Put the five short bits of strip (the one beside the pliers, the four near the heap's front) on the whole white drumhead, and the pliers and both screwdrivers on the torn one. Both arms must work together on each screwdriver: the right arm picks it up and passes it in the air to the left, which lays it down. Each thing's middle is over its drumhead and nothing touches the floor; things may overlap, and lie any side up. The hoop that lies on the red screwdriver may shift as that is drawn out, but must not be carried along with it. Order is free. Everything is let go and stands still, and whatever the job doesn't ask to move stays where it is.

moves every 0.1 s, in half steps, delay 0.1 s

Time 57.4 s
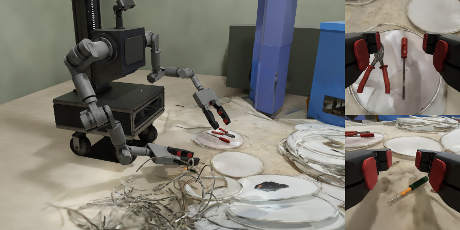C520 R528719664591527533534501406068e416625603 L587701760548571448424504435106e474627851

R438518486504506488500
R467510497502502495505
R491502503502500499510
hold
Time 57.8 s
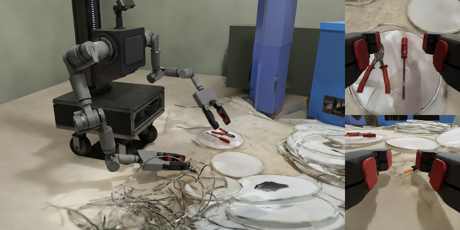C520 R519722663592522531532501405061e407631612 L587701760548571448424504435106e474627851

hold
R500500500500500500505
R500498500500500500511
hold
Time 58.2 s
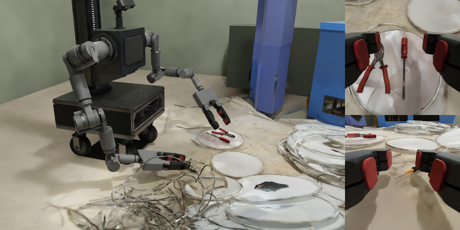C520 R519722663592522531532502405060e407631612 L587701760548571448424504435106e474627851

hold
R500500500500500500506
R500500500500500500509
hold
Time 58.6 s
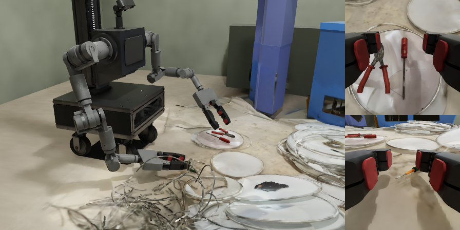C520 R519722663592522531532502405058e407631612 L587701760548571448424504435106e474627851

hold
R500500500500500500507
R500500500500500500508
hold
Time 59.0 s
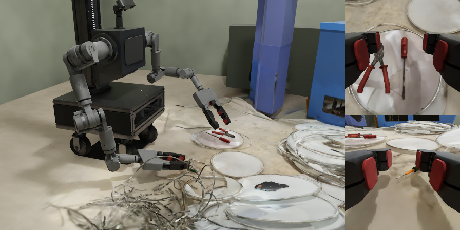C520 R519722663592522531532502405062e407631612 L587701760548571448424504435106e474627851

hold
R500500500500500500507
R500500500500500500508
hold
